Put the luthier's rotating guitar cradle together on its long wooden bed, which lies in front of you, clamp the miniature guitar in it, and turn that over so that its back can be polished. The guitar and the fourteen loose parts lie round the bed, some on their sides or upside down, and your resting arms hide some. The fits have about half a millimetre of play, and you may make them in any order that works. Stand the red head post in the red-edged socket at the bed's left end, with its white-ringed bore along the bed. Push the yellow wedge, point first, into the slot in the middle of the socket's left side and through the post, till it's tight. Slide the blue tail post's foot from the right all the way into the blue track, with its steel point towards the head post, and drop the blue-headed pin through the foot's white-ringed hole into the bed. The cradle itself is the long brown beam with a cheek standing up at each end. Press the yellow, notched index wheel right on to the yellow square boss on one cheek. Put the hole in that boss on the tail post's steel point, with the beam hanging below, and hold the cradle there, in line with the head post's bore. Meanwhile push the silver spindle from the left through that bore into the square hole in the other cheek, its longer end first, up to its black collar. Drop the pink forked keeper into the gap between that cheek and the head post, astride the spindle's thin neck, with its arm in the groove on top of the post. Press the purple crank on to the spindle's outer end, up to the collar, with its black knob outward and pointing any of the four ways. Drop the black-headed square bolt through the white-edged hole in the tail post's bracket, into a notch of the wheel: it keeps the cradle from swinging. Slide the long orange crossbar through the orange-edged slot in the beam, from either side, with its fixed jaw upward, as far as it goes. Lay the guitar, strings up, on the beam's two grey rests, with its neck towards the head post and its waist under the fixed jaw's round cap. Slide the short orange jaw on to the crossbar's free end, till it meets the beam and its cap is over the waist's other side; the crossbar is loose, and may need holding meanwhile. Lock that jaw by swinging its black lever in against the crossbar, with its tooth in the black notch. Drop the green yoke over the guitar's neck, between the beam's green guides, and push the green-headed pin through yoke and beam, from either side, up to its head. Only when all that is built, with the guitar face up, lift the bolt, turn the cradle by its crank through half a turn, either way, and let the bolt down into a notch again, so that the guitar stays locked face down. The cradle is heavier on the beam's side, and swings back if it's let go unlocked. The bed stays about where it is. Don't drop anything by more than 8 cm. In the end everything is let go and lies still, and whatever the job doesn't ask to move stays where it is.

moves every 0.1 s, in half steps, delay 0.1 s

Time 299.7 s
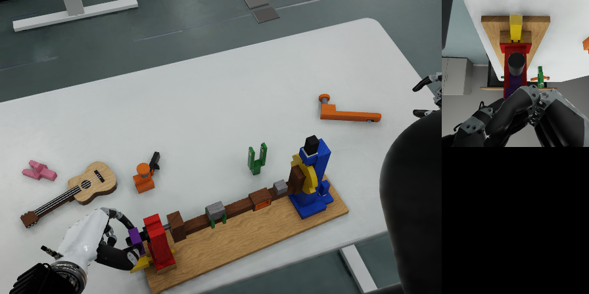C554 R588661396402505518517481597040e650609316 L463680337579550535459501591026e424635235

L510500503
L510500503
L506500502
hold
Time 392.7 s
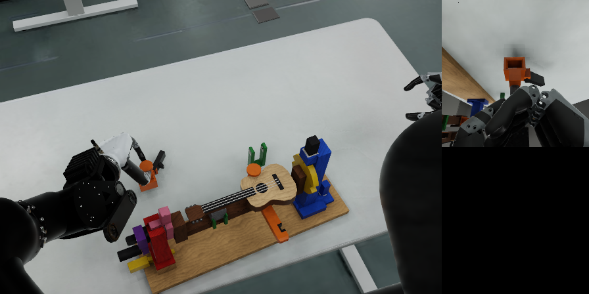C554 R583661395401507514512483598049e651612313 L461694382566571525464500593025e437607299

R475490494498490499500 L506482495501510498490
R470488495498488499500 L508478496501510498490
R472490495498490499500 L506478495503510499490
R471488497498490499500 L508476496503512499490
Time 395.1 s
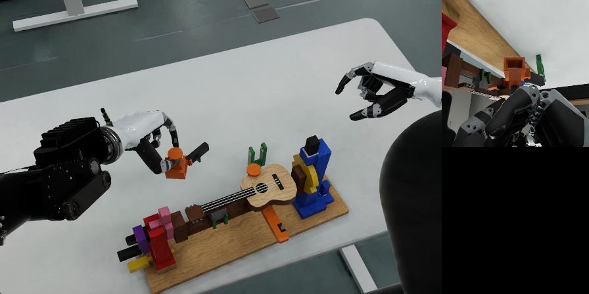C554 R552654388406515471470496595049e644614324 L479671372575566494510497599025e433594292

R470490495497490501500e488512513 L510474495503510497490
R471492493496490499500 L508474496503508499490
R483500495 L503482499
R481496494498494499500 L505480497503506499490
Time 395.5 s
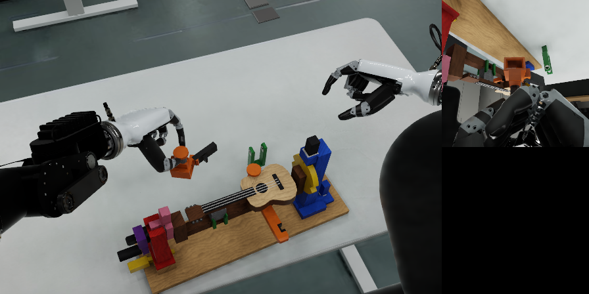C554 R546652387408515465464498593049e641615327 L481667371576564490517496599025e433592291

R477494495498492499500 L511476493501510496490
R470492495497490501500 L512472495503510497490
R470492495496488501500 L509472497503510497490
R469490492496488499500 L510472495503510497490
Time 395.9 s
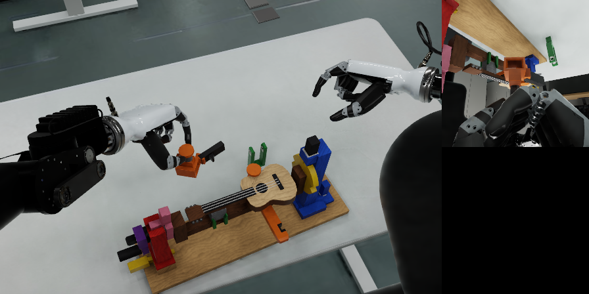C554 R542652385410514459458501591049e639616330 L484663369576563484524496597025e433591290

R469490492498490499500 L509472497503510499490
R475492494497492501500 L508476496503508499490
R475492494497492501500 L509476499503508497490e495502494
R473490493498490499500 L511476497501508496490e495502496
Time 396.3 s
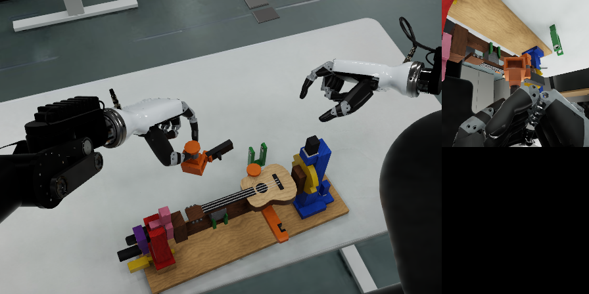C554 R536651384413514453453503588049e635616333 L487658367576562479531494595025e434590290

R469490492498490499500 L508480496501508498490
R468490494498490499500 L508478496503510499490
R469492492498490499500 L511474497503510497490
R469492492497490501500 L513474498503510497490
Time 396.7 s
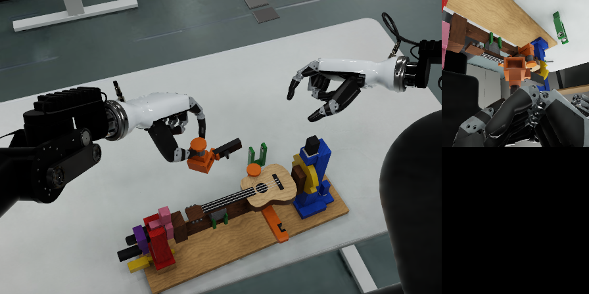C554 R530649383417513446446505584049e630617336 L490654366575560473538493592025e434590289

R471492493496490501500 L514476496503510499490
R471492493496490499500 L513476498503510499490
R469492492498490499500 L515476499501510498490
R469494492498490499500 L515476499501510496490
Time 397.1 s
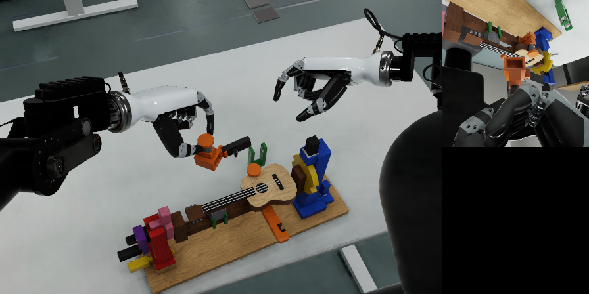C554 R525648381420512441441507581049e625617339 L493650365574560469544492589025e434589290

R469494492498490499500 L515476499503510497490e497510503
R469494492498490499500 L515476499503510499490e495512503
R469494492496490499500 L509482499501508498490
R469496492496490499500 L509482499501508496490
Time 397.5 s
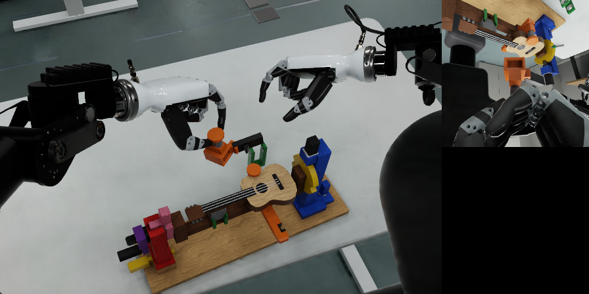C554 R519647380425511435436509576049e619617342 L497645364572559464551490585025e435590291

R469498492496488499500 L507488498
R469502492497486497500 L502494501
R468502494496486499500
R470502495498488499500 Le492516499
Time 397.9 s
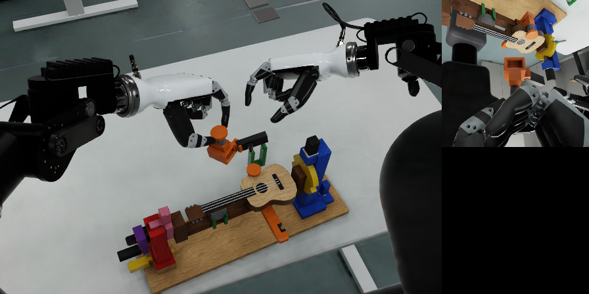C554 R513647379431510428429512569049e610617345 L498643363572558462554489584025e435590291

R473502493499490497500 Le490518499
R475502494496490499500 L491506501
R480502491498492499500
R482502490498494499500 L501494503
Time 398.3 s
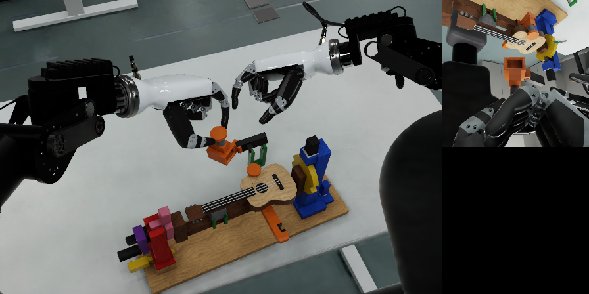C554 R509647378436509424425514565049e603618346 L498644363572558461553490584025e434592291

R485500489498494499500 L501496503
R486502491499494497500
R488502492 Le492518499
R488502492500496500500 Le492518499
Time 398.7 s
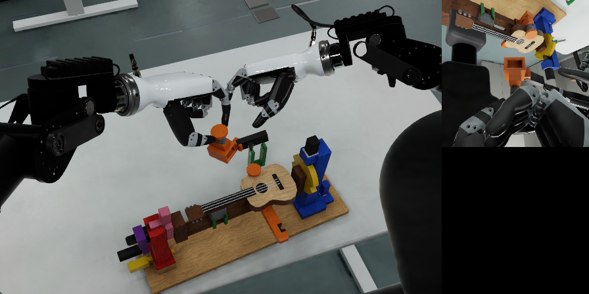C554 R506648376439509421423515562049e599618346 L498642364572558462554488583025e434592291

R490502493 L496508499
R490502493500496500500
R492500493 L502494501
R492500493498496499500 L502496501
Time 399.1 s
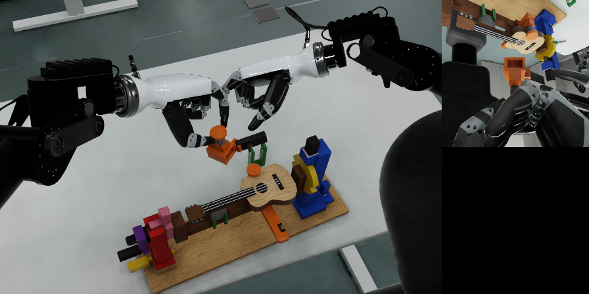C554 R504648375440509420422515560049e597618346 L498643364572558462553489584025e433594291

R492500493e483490501
R490502493501496498500
R489500494 Le494516500
R489500494500496500500 Le492518499
